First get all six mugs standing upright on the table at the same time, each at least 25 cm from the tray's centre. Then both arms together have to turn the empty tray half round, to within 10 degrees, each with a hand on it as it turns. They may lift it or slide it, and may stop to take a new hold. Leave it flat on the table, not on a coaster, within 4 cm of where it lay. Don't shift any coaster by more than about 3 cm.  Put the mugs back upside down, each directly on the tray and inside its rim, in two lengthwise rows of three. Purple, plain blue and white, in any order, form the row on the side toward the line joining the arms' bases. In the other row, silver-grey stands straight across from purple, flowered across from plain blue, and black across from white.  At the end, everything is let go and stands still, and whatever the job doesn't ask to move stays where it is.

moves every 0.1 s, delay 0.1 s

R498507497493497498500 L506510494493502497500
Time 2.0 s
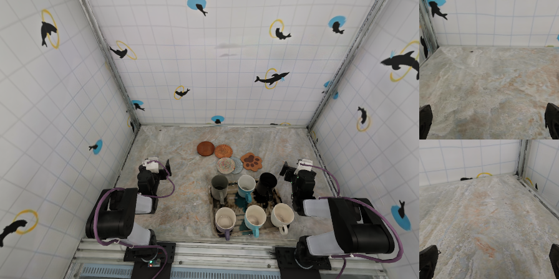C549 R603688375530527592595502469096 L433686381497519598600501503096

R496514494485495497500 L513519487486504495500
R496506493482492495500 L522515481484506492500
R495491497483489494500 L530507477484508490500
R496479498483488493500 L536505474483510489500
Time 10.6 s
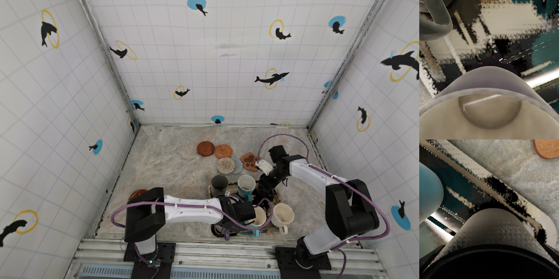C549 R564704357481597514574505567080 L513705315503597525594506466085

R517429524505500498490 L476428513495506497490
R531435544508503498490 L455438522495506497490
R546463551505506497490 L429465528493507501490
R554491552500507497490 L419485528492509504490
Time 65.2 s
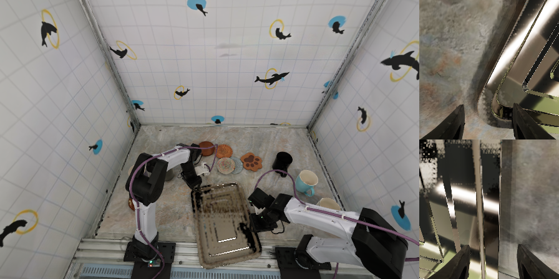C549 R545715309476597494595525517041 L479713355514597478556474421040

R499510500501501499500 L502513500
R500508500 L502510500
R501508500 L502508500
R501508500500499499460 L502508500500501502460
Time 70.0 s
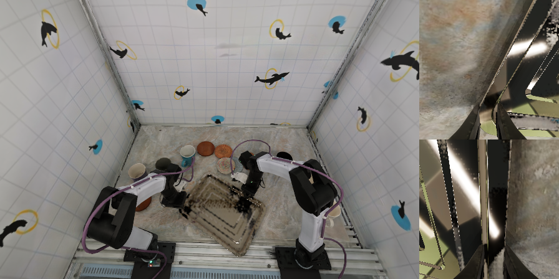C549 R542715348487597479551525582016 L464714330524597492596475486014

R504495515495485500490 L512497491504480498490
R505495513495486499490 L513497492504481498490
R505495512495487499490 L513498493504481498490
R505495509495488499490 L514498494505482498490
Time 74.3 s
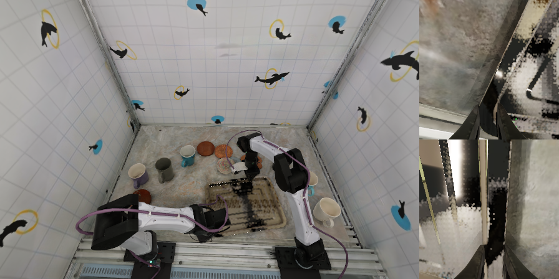C549 R549716369504596473487527595016 L500715306520597512584477549014

R502501498 L499500507502499498490
R502501498 L499500507502499498490
R502501498 L499500507502499498490
R502501498 L499500507502499498490
R501498499499500500514 L499498503501499500514
R500496499499500500509 L498496499500500501511
R500493498499500500520 L498494499500501501521
R498492498500499500510 L498492499499503501512
R499487494498499499518 L495489498499504503518
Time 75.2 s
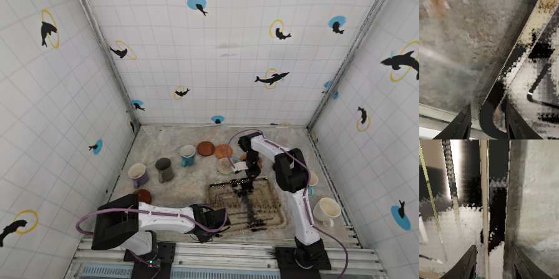C549 R550715369504596472488528595033 L499715306519597513582478553033

R500483492497499498512 L493486497499505504512
R498470497500502499507 L504470496498508498506
R497459501502505499500 L514455495497510493500
R508450500506516498500 L522436507498511478500
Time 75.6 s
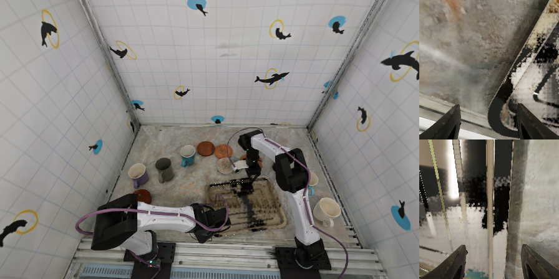C549 R550712369504596472488529595048 L498712306515598512583481553047

R520445495510527497500 L523426518498512466500
R534448487511537496500 L516429528502512460500
R540451484513542496500 L516435529507515457500
R539460486514544496500 L517443525515519457500
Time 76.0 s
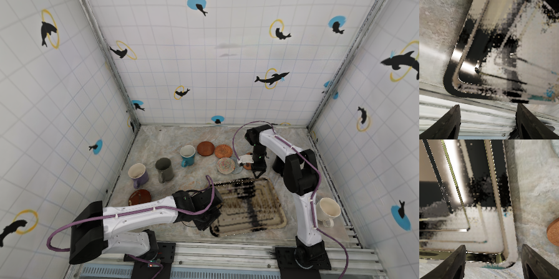C549 R557701368501597476511524596048 L503693314543589512572458555047

R537471490515545496500 L518445525521520456500
R536476493516545497500 L521439527529521456500
R537476495517546497500 L522432529535521456500
R537475496518546497500 L521430528541520459500
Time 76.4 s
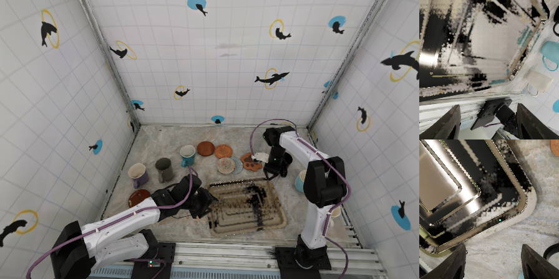C549 R572693361497599484557515581048 L504683326575563519551427545047

R537475497518546497500 L518429526545519462500
R537476497518546497500 L515429522548518466500
R538476497518546497500 L513428520550517469500
R539477496518546497500 L511433518550515474540
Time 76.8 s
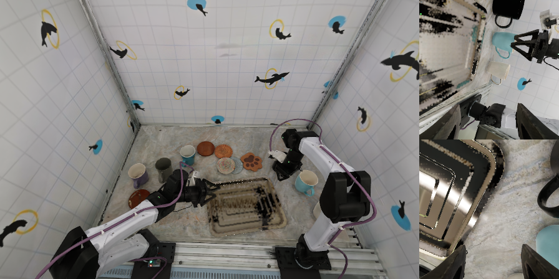C549 R583688357495600495584507554048 L506674335590537525531408524047

R539476496518545497500 L508437515550514477540
R540477496518545497540 L506441513550512480529
R540477497518544498540 L504444511549510483509
R538478497517542498529 L502451508545509487505
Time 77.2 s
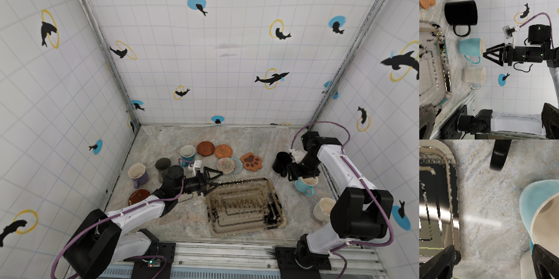C549 R596684353498600506599501513077 L509666344596512527514401497093

R536479497517539497509 L501456506540507489500
R530481498515532497505 L500460501534506492500
R525483499514526496500 L500462496529505494500
R516485503512517496500 L499462493526505495500
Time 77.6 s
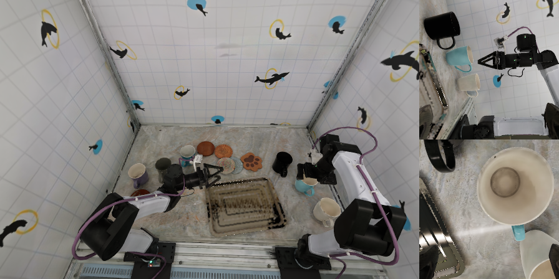C549 R607680349502599514597501477095 L510663348597501525507402480095

R509488505511510496500 L499466494523504495500
R505489507510506496500 L499468494522504496500
R504490507509504496500 L499470495521504496500
R504489507509504496500 L499472495520503497500
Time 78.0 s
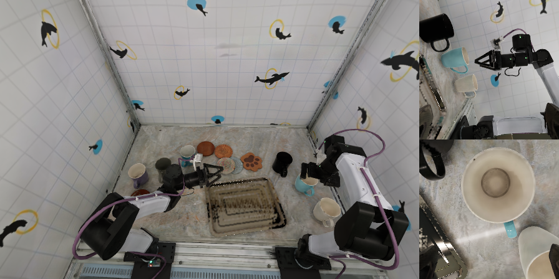C549 R609680348504599515595501469095 L510661348597499524505403476095

R504489507509504496500 L499472495520503497500
R504489507509503496500 L499473495519503497500
R504489507509503496500 L499473495519503497500
R504489507509503496500 L499473495519503497500
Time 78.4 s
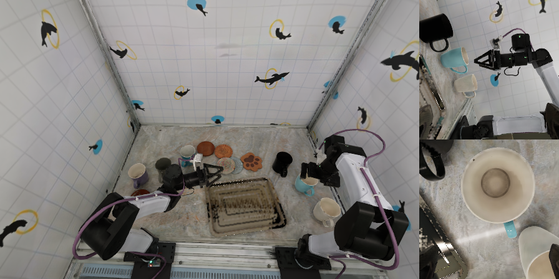C549 R609680348504599515595501468095 L510661348597498524504403475095

R503489507509503496500 L499473495519503497500
R503489507509503496500 L499473495519503497500
R503489507509503496500 L499473495519503497500
R503489507509503496500 L499475496518503497500
R503489507509503496500 L499480496514502498500
R503490506508502496500 L499487496510501499500
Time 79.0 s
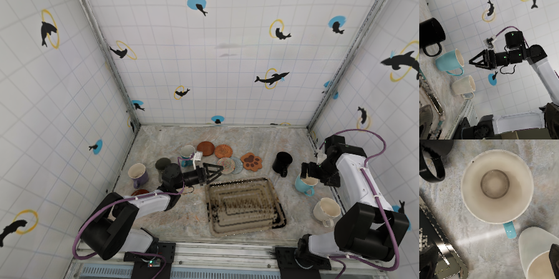C549 R610679348505598517595501467095 L510657347597494522502406466095

R502494505505501497500 L499492497506501499500
R502498503 L499492498505500499500
R501501502 L499492498505500499500
L499493498504500499500
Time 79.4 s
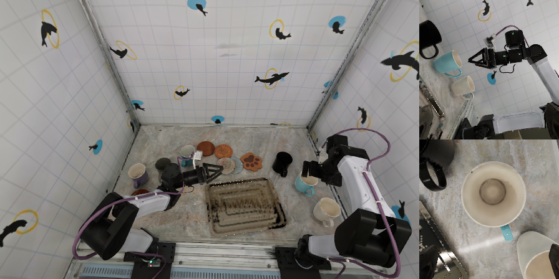C549 R610677349508597522594501466095 L510656347598493521501407463095

L499494498504500499500
L499494498504500499500
L499494498504500500500
L499495499503500500500
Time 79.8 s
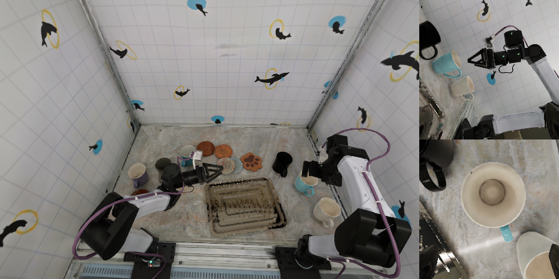C549 R611677349508597523594500466095 L510655347598492521501407462095

L499495499503500500500
L499495499503500500500
L499495499503500500500
L499495499503500500500
L499495499
L499496499
L499496499
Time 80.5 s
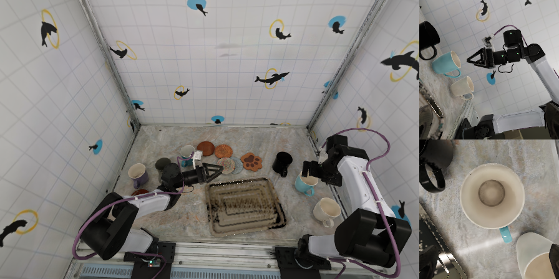C549 R611677350508597523594500465095 L510655347598492520500408461095

L499498499
hold
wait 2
R502513508
R505526516501500500500
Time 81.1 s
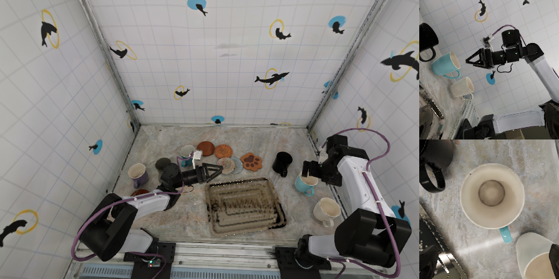C549 R611677350508597523594500465095 L510654347598491520500409459095

R506535519
R506539520
R506538521502499499500 L500502501
R507536521
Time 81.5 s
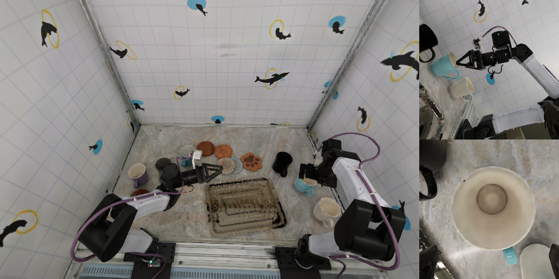C549 R612687353508597522594500466095 L510654347598491520500409459095

R507536522501499499500
R508535523
R507532521500499500500
R506528518499499500500
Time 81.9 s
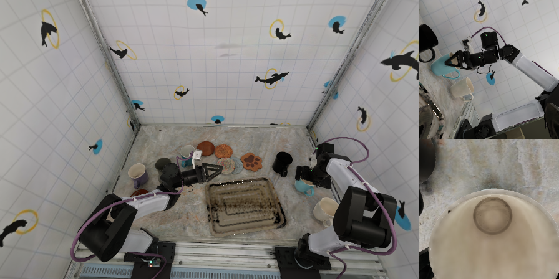C549 R613698357508597522594500466095 L510654347598491520500409459095

R505518513
R504511508
R503505505500499500460
R502504503500499500460
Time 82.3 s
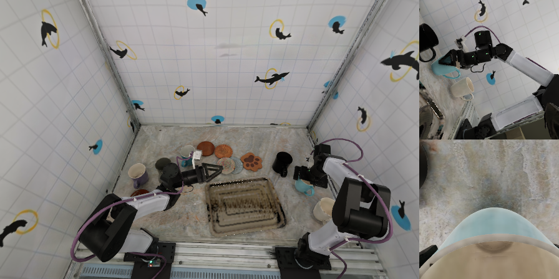C549 R615703360508597521594500466088 L510654347598491520500409459095

R502504502499499500460
R501504502499499501460
R501504502499499501460
R501504502
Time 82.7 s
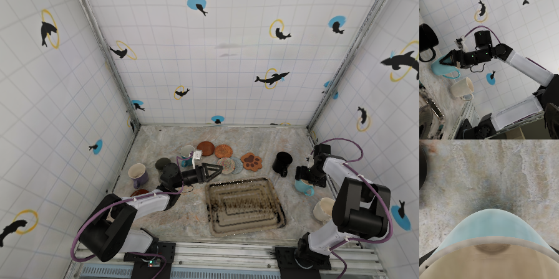C549 R615703360509597521594499466081 L510654347598491520500409459095

R501504502
R498490494496499502490
R495477486492499503490
R494450491495500504490
R494426498500501504490
R488409508511504507490
R480402511519507510490
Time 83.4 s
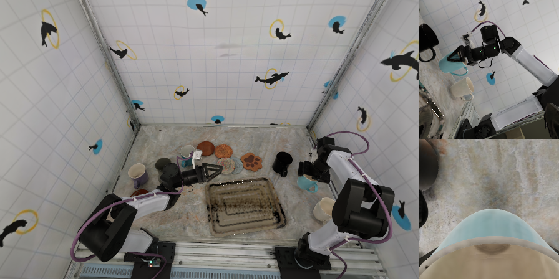C549 R615691361507598519594500465081 L510654347598491520500409459095

R463412504526510519490
R451424499529512525490
R440441495530510532490
R434453496530508536490
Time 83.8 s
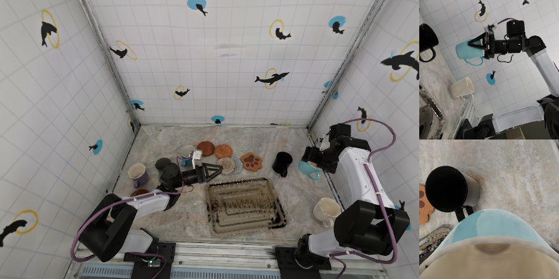C549 R608667364499591541589520458081 L510654347598491520500409459095

R433459501530504540490
R434454507531502542490
R434446511531498544490
R433440511531494545490
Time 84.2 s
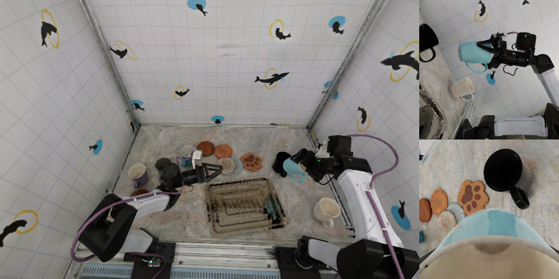C549 R590662360476576560572555458081 L510654347598491520500409459095

R432436508528488545490
R431434505526484545490
R431432501523479544490
R431431496521474543490
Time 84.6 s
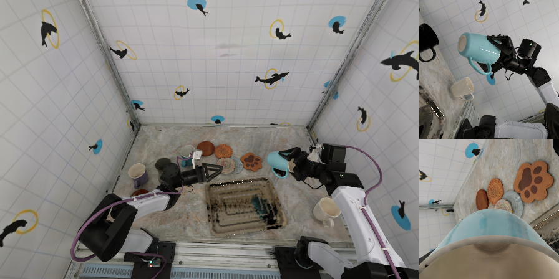C549 R572656361449550569545585472081 L510654347598491520500409459095

R433432492517470540490
R434433488515467537490
R438440487511466531490
R443449485508466526490
